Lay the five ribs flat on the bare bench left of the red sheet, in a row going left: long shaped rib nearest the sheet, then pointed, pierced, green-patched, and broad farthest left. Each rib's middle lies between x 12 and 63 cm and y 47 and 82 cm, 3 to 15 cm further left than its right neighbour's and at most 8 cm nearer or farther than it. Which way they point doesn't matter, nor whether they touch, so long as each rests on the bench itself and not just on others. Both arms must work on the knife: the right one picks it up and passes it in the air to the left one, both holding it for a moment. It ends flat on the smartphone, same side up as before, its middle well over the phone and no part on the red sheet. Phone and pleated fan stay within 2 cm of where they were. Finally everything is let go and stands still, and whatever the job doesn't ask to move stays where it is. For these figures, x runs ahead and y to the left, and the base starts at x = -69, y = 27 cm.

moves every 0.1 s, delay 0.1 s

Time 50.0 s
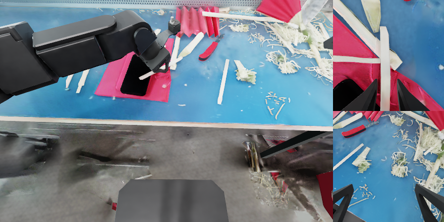C560 R596555329474577559591499542099e636558238 L496593345535590526559500419030e408544301

hold
hold
L500500500500501500470
L500500500500501500470
L499500501500500500484
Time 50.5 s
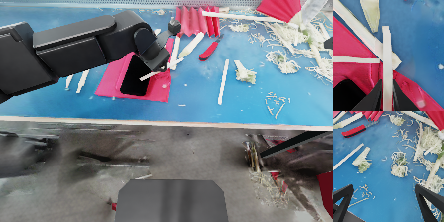C560 R596555329474577559591499542099e636558238 L496593345535590526558501419015e408543301

L499500501500500500486
L500500501500500500486
L499500501500500500486
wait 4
L500489500
L499479500
L485465501501495500490
L471453503502491499490
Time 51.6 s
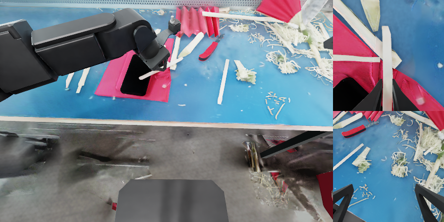C560 R596555329474577559591499542099e636558238 L495589345533591525561500421015e405541300

L448466503503486498490
L434484503503482498490
L428496499501481499490
L430500497500480499490
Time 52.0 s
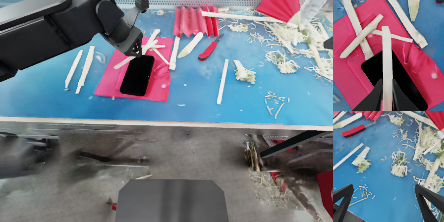C560 R596555329474577559591499542099e636558238 L469581348526590535579502438015e392536290

L433497498501481499490
L433496499501481499490
L431497500501480499490
L431497500501480499490
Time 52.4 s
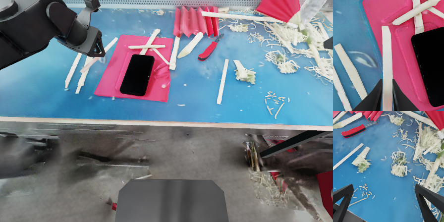C560 R596555329474577559591499542099e636558238 L442581349516589542593501463015e379534275

L429498501501479499490e480499464
L427498503501479500490e483500467
L438510502500481499490
L446518502501482500490
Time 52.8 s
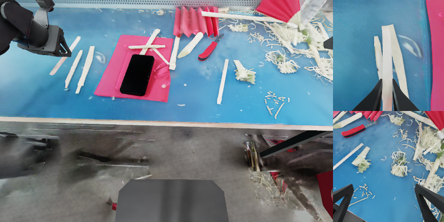C560 R596555329474577559591499542099e636558238 L415582350504588547599501489015e372533264

L468528499499489499490
L484531498499496499490
L494523499
L498517499
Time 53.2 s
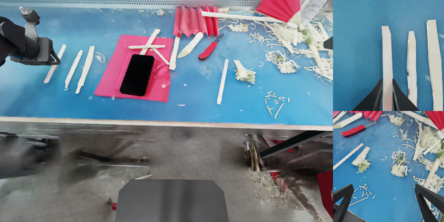C560 R596555329474577559591499542099e636558238 L405592350499588547600501499015e371535261

L501508500
L503504500
L504502500
L504501499
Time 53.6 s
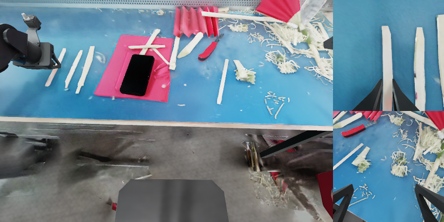C560 R596555329474577559591499542099e636558238 L405594350499588547600501500015e371536261

L503501499
L502500500
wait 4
L500499500500500500527
L500499500500500500527
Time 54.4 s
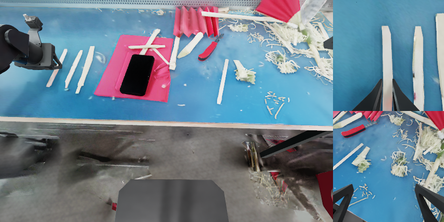C560 R596555329474577559591499542099e636558238 L405594350500588547600501500018e371536261

L500489500500500500522
L500480500
L511463505501503500500
L521450509502505500500
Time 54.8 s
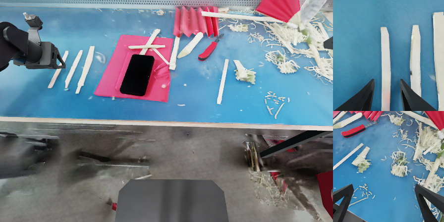C560 R596555329474577559591499542099e636558238 L407590349501590543600500498040e372535263

L543461517504508501500
L563480521503510501500
L578497519500513499500
L573499518500512500500
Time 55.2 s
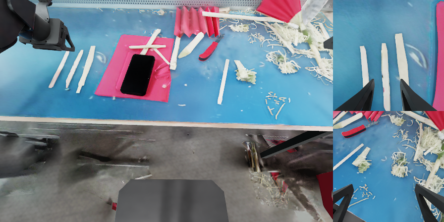C560 R596555329473577559591499542099e636558238 L429581356506589545599500487040e378536274

L565497518500510501500
L565497519500510501500e538509542
L564499520500509501500e541507542
L564500521500508501500
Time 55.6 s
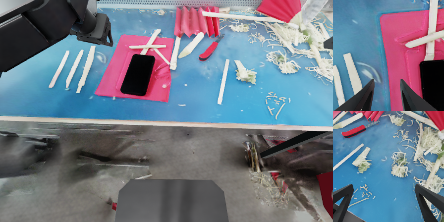C560 R596555329474577559591499542099e636558238 L457580362513590542596499472040e393540291

L562498522500508502500
L562498522500508501500
L561500522500508502500
L560500522500508502500
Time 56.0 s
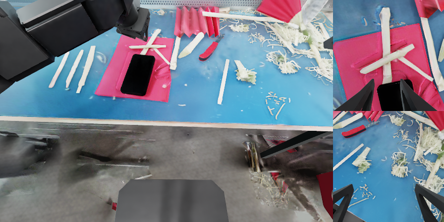C560 R596555329474577559591499542099e636558238 L484580368519590539591499459040e413540305

L561500523500507502500
L560500523500507502500
L555505522500507502500
L549509521500505502500
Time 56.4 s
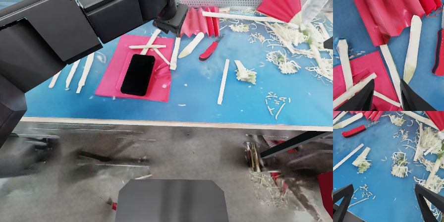C560 R596555329474577559591499542099e636558238 L511581375523590536584500446040e435539313

L536513519499503501500
L528513516499502501500
L514510513
L506507511500498502500
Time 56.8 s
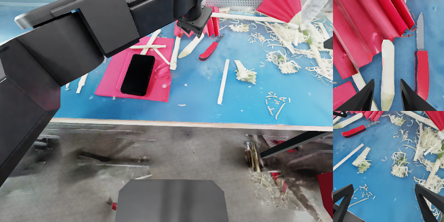C560 R596555329474577559591499542099e636558238 L525586379525591533581499441040e450538316

L501503507
L498500505
L497498504
L497498503
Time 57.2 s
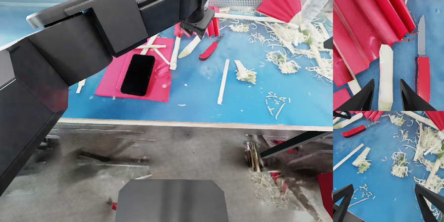C560 R596555329474577559591499542099e636558238 L526587380524591533581499442040e454538316

L497497503
L497497503
L498498503
L498500502
L498501501
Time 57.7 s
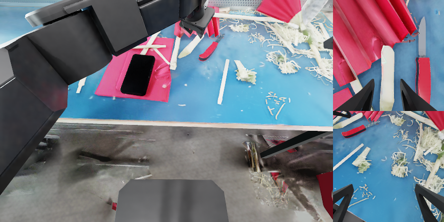C560 R596555329474577559591499542099e636558238 L526586381524591534582500442040e454537316

hold
hold
L500507500
L501514500
L502521499
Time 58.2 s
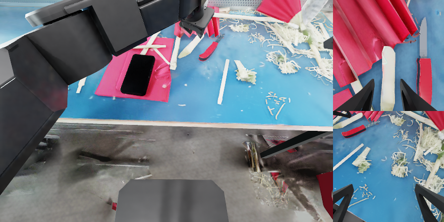C560 R596555329474577559591499542099e636558238 L526587382524590535582501442040e454538316

L503525496
L503523495
L501516497
L501508499
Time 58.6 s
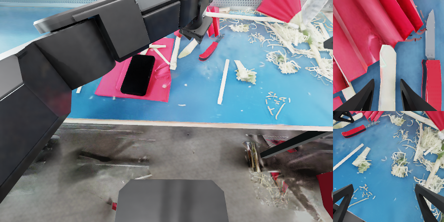C560 R596555329474577559591499542099e636558238 L526593381524591534582500442040e455540315

L501506498
L502505497
L502505497
L502505497
L502505497
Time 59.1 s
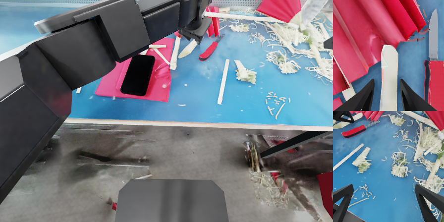C560 R596555329474577559591499542099e636558238 L526594382524591535582501443040e455540315

L502504497
L501502499
hold
hold
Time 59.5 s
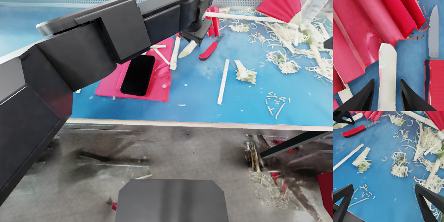C560 R596555329474577559591499542099e636558238 L526594381524591534582500442040e455541315

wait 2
L500500500500501500460
L500500500500501500460
L499500500500500500475
L499500500500500500475
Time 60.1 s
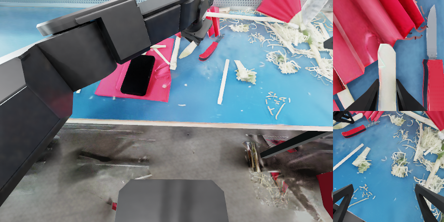C560 R596555329474577559591499542099e636558238 L527594381524591534581500441026e455541315

L500500500500500500475
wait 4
L499490500
L499479500
L487462498500498500490
L473448497501496499490
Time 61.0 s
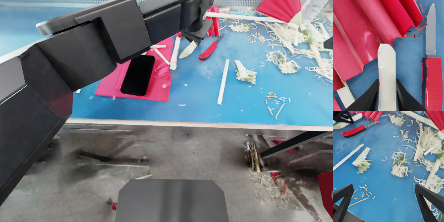C560 R596555329474577559591499542099e636558238 L526591379521592532582501443026e451539315

L449459496502494498490
L436478490501493498490
L431493484500493499490
L433497482499493498490
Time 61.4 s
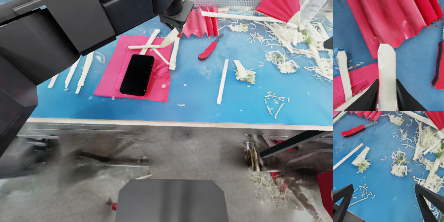C560 R596555329474577559591499542099e636558238 L500581378517592536588502453026e432537312

L435495482499493498490
L434492484500492498490
L433493483499492499490
L432495483499492499490
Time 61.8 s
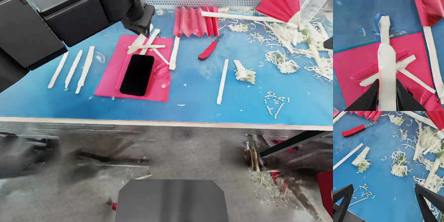C560 R596555329474577559591499542099e636558238 L473582372512592536593502464026e409538303

L432494484500492499490
L431494484499491499490e453488464
L431494484499491499490e457486463
L429494486500491500490
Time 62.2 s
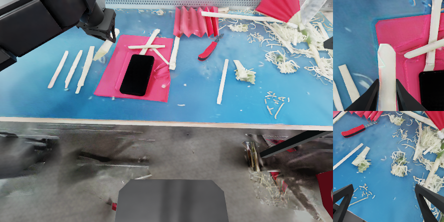C560 R596555329474577559591499542099e636558238 L444581366508593535597501477026e391535290

L430496485499491499490
L429496485500490500490
L428495486500490500490
L428495486499490499490
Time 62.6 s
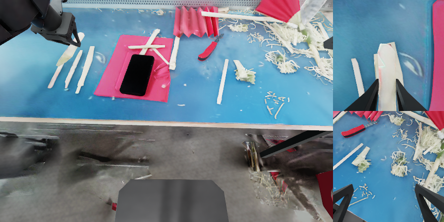C560 R596555329474577559591499542099e636558238 L417581359503594534599501487026e379532276

L435506489500489499490
L443516491500490500490
L467527493498494499490
L483529497499496499490
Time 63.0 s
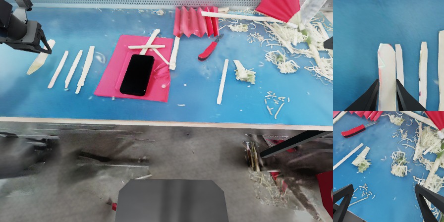C560 R596555329473577559591499542099e636558238 L396588356499594534600501498026e373531267

L494523498
L497517499
L500507501
L502503501
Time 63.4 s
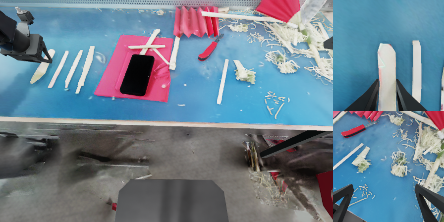C560 R596555329474577559591499542099e636558238 L394595355499594533600502500026e373533266

L502500500
L502500500
L502500501
L502500501
L502500501
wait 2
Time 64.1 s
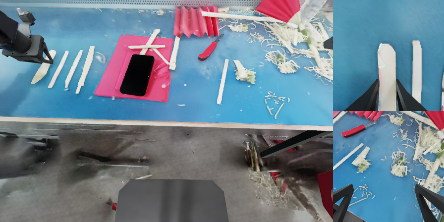C560 R596555329474577559591499542099e636558238 L394595355499594533600501500026e373533266

hold
L501499500500500500514
L500499500500500500512
L501489500500500500511
L500479500
L511463501501501501500
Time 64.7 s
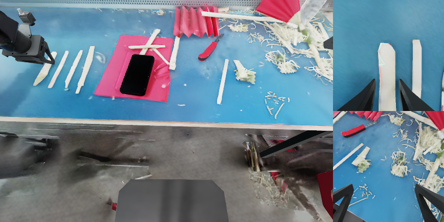C560 R596555329474577559591499542099e636558238 L394594355499595531600501500036e373532267

L524450502
L548462501502504502500
L564480500501505503500
L582495498499508501500
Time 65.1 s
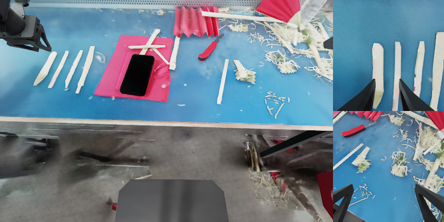C560 R595555329473577559591499542099e636558238 L407581355496595531600503503036e376530271

L583498497499509502500
L576494497500507503500
L574494497499506502500
L575496496499506502500e539489544
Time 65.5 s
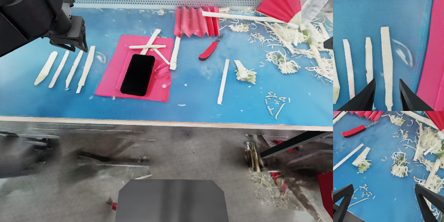C560 R596555329474577559591499542099e636558238 L437581353496596527600505496036e388532287

L573496497500506503500e544484544
L572495496499506504500
L572497496499505503500
L572499497499505503500
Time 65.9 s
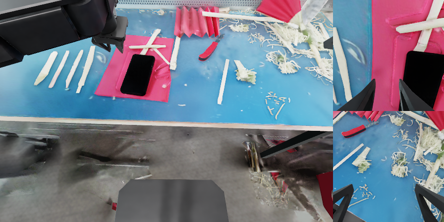C560 R596555329474577559591499542099e636558238 L467581351494597524599508491036e407529303

L567498500499504503500
L561501501500503503500e560484526
L556505502500502503500e558485520
L543507502500502504500
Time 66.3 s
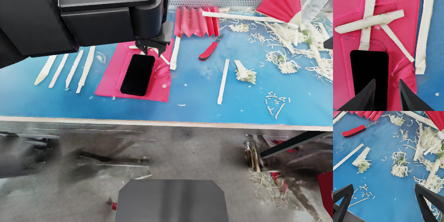C560 R596555329474577559591499542099e636558238 L493583348492598521598511485036e429527313

L535509504
L520510503
L512509503e517494503
L504507501e509492502
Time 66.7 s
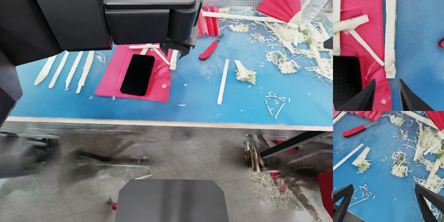C560 R596555329474577559591499542099e636558238 L505587349493597521598511485036e442526316

L499498503
L498493505
L498495504
L498496503
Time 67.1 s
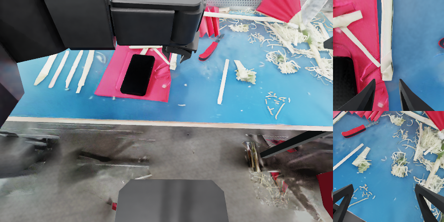C560 R596555329474577559591499542099e636558238 L505587349491597521598513484036e444525317

L498497503
L499497502
L499498502
L499498501
hold
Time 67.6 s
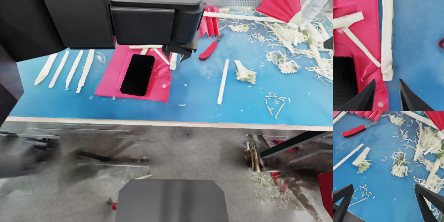C560 R596555329474577559591499542099e636558238 L505587349491597521598513485036e444524317

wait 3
L499507501
L497514501
L496520500499498500500
L495524498e500510499
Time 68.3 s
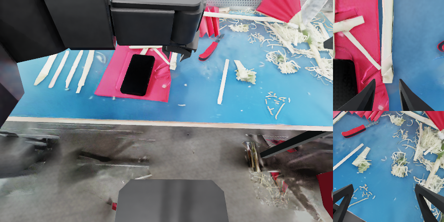C560 R596555329474577559591499542099e636558238 L505589350491597523598513485036e444525317

L496519499e501504500
L496514498
L497508500
L498506499
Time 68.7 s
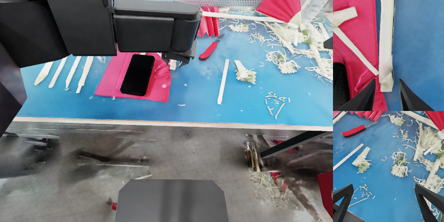C560 R596555329474577559591499542099e636558238 L504593350492597523598512486036e444527317

L498505499
L498505499
L498505498
L498505498
L499504498
L499503499
L500503499
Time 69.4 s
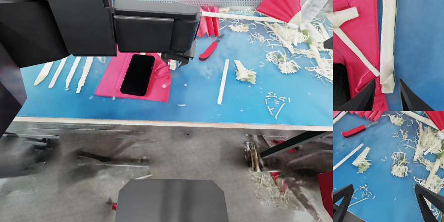C560 R596555329474577559591499542099e636558238 L504594350491597522598512486036e444528317

L500502499
hold
hold
hold
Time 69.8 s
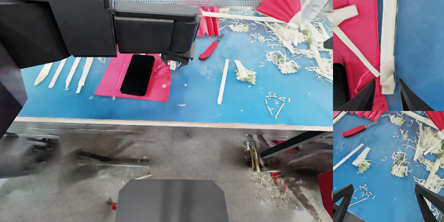C560 R596555329474577559591499542099e636558238 L504594350491597522598513486036e445528317

L500500500497500500500
L500501499493499501500
L499500500492498501500
L500500502492498502500
L500500502495499502500e508488501
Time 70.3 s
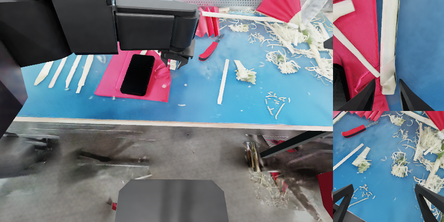C560 R596555329474577559591499542099e636558238 L504595350490599512598512486036e445527317

Le505490501
hold
hold
hold
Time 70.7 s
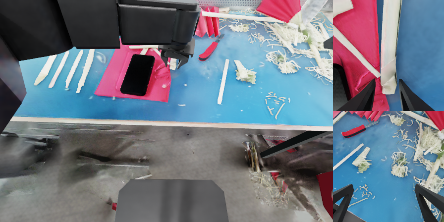C560 R596555329474577559591499542099e636558238 L503595349489599509598512487036e447524317

L500499500501500500463
L500499500501500500463
L501499500500501500478
L501499500500501500478
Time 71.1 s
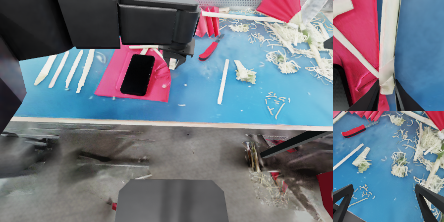C560 R596555329474577559591499542099e636558238 L503595350489599510598513487022e447524317

L501499500500500500478
hold
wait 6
R496502502500501500460 L499500493
R493503504500503500460 L498499486
